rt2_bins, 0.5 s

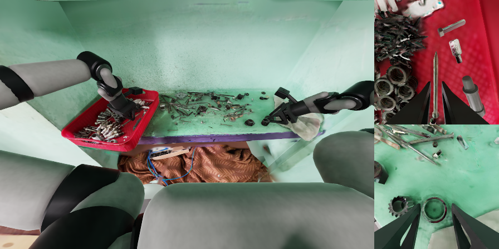R 474 -339 15, 39 44 -81, 75 -66 0, 48. L 466 317 18, 16 -9 -98, -50 -87 0, 16. Base. Camera 66 64 391, 69 -1 -72, 0 -100 1

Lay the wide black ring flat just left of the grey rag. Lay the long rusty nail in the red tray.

0 128 128 128 128 128 128 117 130 126 131 127 125 127 204 128 128 128
